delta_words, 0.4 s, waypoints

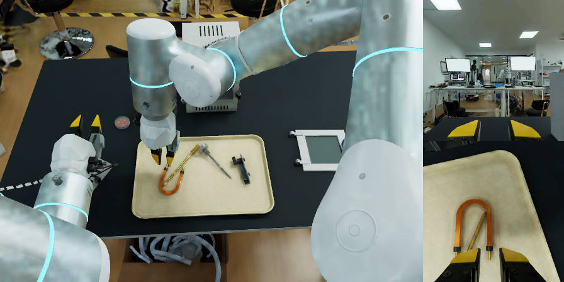R -124 813 566, -3 97 -24, -98 2 22, 22. L -302 668 593, -5 1 100, 100 1 5, 31. Camera 857, 1 79 62, 100 -1 0

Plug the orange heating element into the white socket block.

R left 2 down 27 near 11 tipaway 0 close 1 L right 0 tipaway 0 open 1
